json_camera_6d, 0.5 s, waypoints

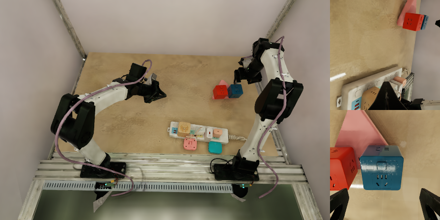R 406 -146 901, -4 38 92, 100 -4 5, 75. L -3 -72 835, 78 14 62, 60 -46 -65, 0. Camera 838, 2 -51 -86
{"right": {"position": [0.406, -0.146, 0.901], "rotation": [-0.056, -0.924, 0.378, 0.998, -0.038, 0.055], "gripper": 0.075}, "left": {"position": [-0.003, -0.072, 0.835], "rotation": [-0.189, -0.878, 0.439, 0.602, -0.457, -0.654], "gripper": 0.000}}

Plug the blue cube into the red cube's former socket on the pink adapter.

{"right": {"position": [0.404, -0.148, 0.885], "rotation": [-0.078, -0.922, 0.380, 0.996, -0.055, 0.072], "gripper": 0.076}, "left": {"position": [-0.004, -0.072, 0.835], "rotation": [-0.189, -0.879, 0.438, 0.603, -0.456, -0.654], "gripper": 0.000}}
